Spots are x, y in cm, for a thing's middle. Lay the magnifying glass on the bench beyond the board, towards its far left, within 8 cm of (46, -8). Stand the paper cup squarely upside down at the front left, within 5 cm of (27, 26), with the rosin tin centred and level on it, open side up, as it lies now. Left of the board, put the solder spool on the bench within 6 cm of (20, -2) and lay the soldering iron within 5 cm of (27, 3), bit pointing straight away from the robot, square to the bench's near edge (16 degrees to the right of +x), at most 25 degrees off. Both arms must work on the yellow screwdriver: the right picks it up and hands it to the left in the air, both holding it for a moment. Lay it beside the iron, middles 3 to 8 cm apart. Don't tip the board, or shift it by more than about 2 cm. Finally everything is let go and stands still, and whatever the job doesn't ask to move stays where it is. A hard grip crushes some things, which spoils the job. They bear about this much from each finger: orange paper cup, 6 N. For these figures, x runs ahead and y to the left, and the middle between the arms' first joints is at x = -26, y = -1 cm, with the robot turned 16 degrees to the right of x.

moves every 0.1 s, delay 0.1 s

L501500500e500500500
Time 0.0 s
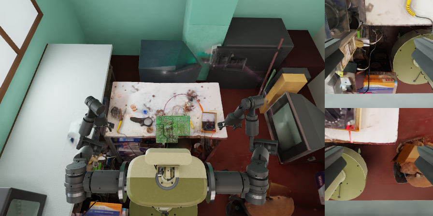C561 R611811385500600500600500500080e636774341 L402815382500600492600499497079e384778345

L503501502500503499500e501499501
L505502504500506498500e501499501
L508503505499508497500e501498502
L511504506499511496500e502498503
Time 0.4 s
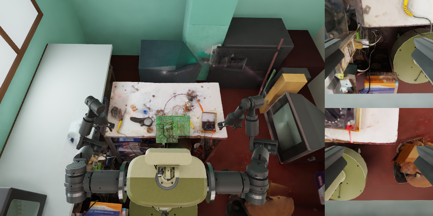C561 R611811385500600500600500500079e636774341 L404816383503600491600497491079e385778345

L514505507499513495500e503497503
L516506508499514494500e503497504
L517506510500516493500e503496504
L519506511500518493500e504496505
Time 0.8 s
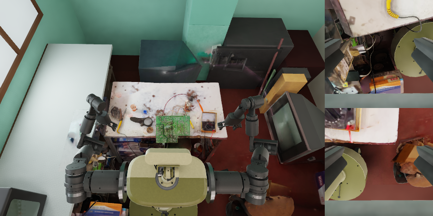C561 R611811385500600500600500500079e636774341 L411819387509599489595488470079e386777346

L521507511500518492500e504495506
L523507511501519491500e504495505
L524507511501520490500e504495505
L524507512502520490500e505494506
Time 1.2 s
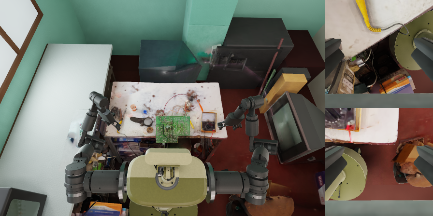C561 R611811385500600500600500500079e636774341 L420822392519597485579476444079e387775348

L525507513503520489500e505494506
L525507512503520489500e505494506
L525507512504520489500e505494506
L526506513505520488500e505494506
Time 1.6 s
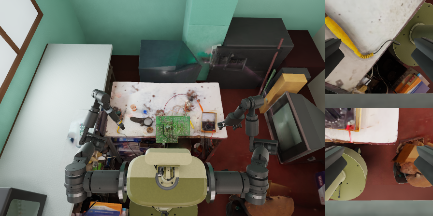C561 R611811385500600500600500500079e636774341 L431826397530594483554468422079e389773351

L525506513506519488500e505494506
L524506513507518488500e504494505
L523506512507517489500e504494506
L522505512507516490500e505493506
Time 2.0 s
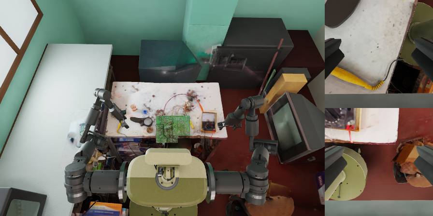C561 R611811385500600500600500500079e636774341 L441828402542589481524470408079e391771353

L521504513508515490500e505493506
L520504513508514490500e505494505
L518505512508513491500e504495505
L517504511508511491500e504495504
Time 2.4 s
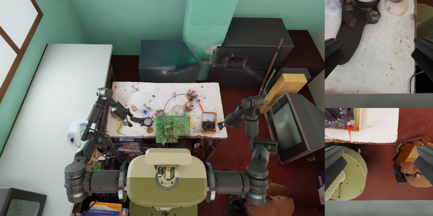C561 R611811385500600500600500500079e636774341 L449830408551584482500479402079e393768355

L515503510508510492500e503496503
L513503510508509494500e503496503
L511503509508508495500e503496503
L509503508507507495500e503496503
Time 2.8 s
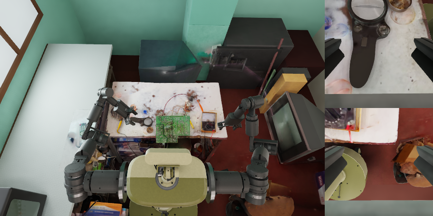C561 R611811385500600500600500500079e636774341 L455832412557581485485492401079e394767356

L507503507505506496500e503495503
L506502505504505497500e503495503
L504500504503503498500e501498502
L502500502502502499500e501499501
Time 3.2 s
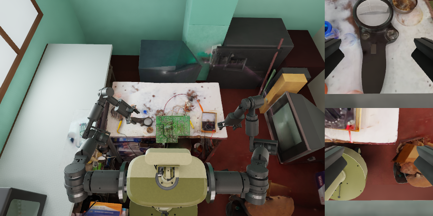C561 R611811385500600500600500500079e636774341 L457833414560579485478498402079e395766357

Le500500500
hold
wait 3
L503505501500502500475
L505509502500503500475
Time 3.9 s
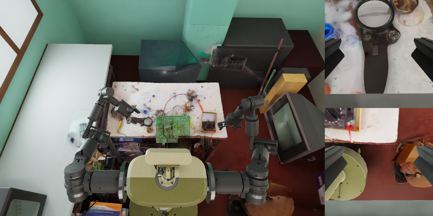C561 R611811385500600500600500500079e636774341 L458834414560579485476500403073e396765358

L503511501500502500481
L501513500
L500514500500500500505
L500508500
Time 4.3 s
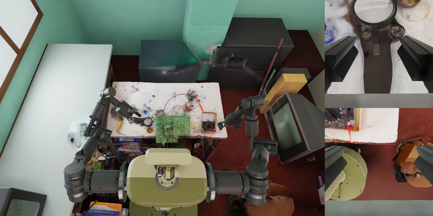C561 R611811385500600500600500500079e636774341 L459839415560578484474500403051e398763359

L500503500
L500502501
L500502500500500500460
L500501500500500500460
